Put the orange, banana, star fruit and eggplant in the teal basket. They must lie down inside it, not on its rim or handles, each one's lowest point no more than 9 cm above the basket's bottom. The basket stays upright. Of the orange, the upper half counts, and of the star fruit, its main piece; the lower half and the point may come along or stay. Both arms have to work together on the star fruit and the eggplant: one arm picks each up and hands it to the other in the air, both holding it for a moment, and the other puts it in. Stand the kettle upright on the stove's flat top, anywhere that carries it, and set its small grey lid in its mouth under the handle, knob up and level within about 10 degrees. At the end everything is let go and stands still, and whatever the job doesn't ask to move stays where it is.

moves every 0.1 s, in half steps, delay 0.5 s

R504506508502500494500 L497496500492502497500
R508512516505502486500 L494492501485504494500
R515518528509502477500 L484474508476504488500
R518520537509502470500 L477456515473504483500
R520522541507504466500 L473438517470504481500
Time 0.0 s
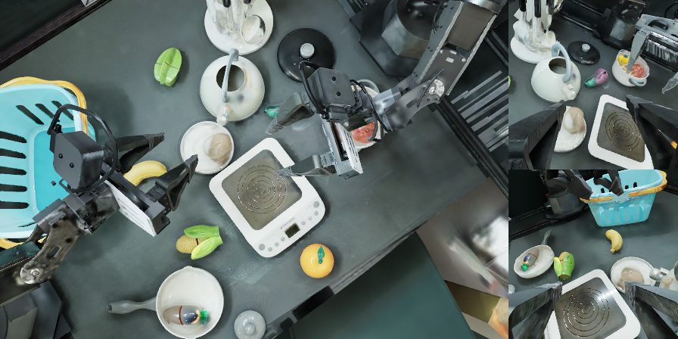C582 R504637273416546471521478405062 L472628274564537567577467445062

R521522542507506463500 L470434518470504481500
R523524541507504463500 L467428518473504486500
R523520536505504462500 L467428516474504489500
R522518535504506463500 L466430517475504494500
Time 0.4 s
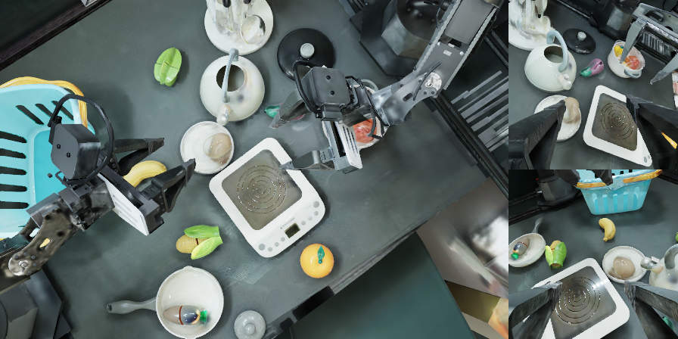C582 R506641278423559476518483403062 L470628273568544559573457447062

R520516534504506463500 L466428517473504496500
R521516532506506465500 L466430517474504499500
R516514529506506467500 L470436515477504501500
R512506518502504477500 L478450514484504501500
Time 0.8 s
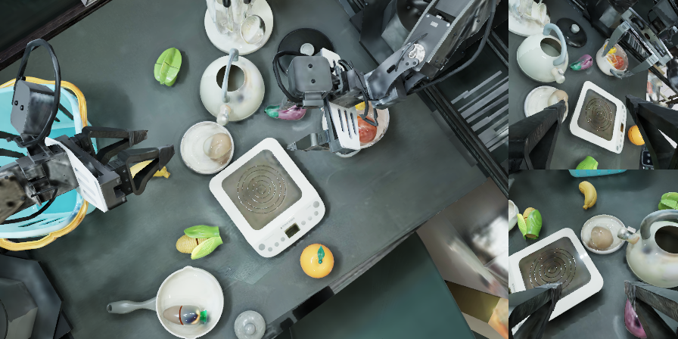C582 R510647286436575482513488402062 L465621274573548548568441456062

R508504513501504481500 L484464513486504502500
R505504511502502484500 L487466511488502504500
R503504510502502487500 L490472510488502504500
R501502506501502488500 L490472510492502501500
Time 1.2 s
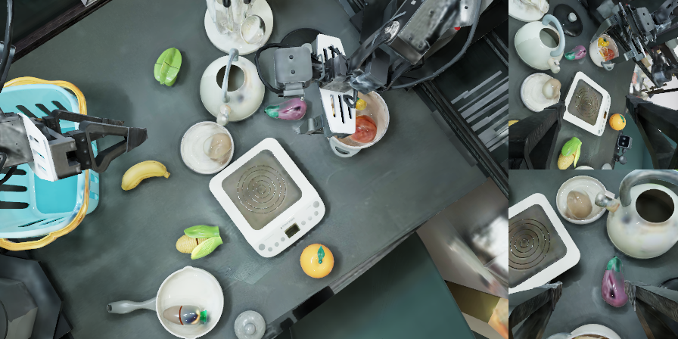C582 R515653295457590491508493401062 L459610276575556535566432468062

R499498502500500493500 L493474510494502501500
R499498502500500493500 L493476510492500501500
R497498500500500493500 L493476510492502501500
R498500503500500493500 L493478510492502501500
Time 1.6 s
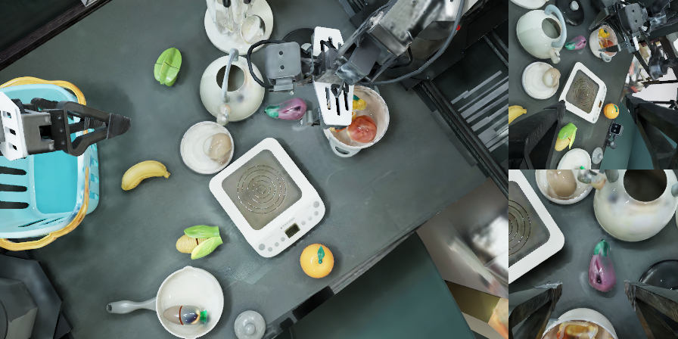C582 R517656299468595494505496400062 L457607277574562527568431473062

R496496499 L493480510
R493492495 L496482509
R491492491 L499482509
R490490490 L499482509
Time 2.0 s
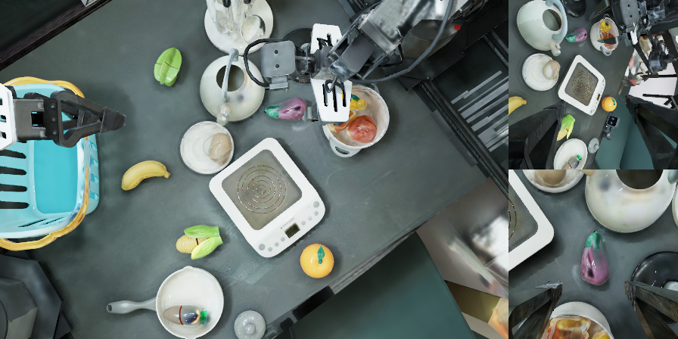C582 R519657301474597497504498400062 L456606277573565521569431477062

R490490490 L499484509
R490490490 L498488506
R495494494 L499490504
R496498495 L502494501
